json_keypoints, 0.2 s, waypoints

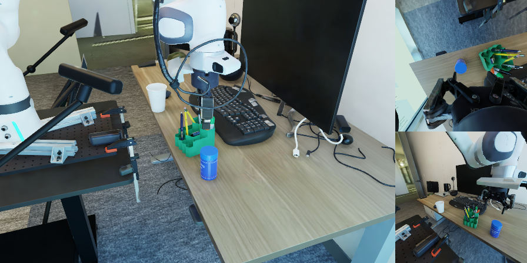R 564 -292 182, -2 1 -100, 19 98 0, 89. Camera 335 -1006 599, 24 82 -52, 96 -28 0
{"arm": {"points": [566.8, -293.5, 301.9, 554.3, -345.8, 181.7, 574.6, -239.1, 182.2]}}

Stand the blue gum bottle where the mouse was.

{"arm": {"points": [573.5, -327.7, 266.7, 563.1, -381.1, 146.7, 581.9, -274.1, 146.7]}}
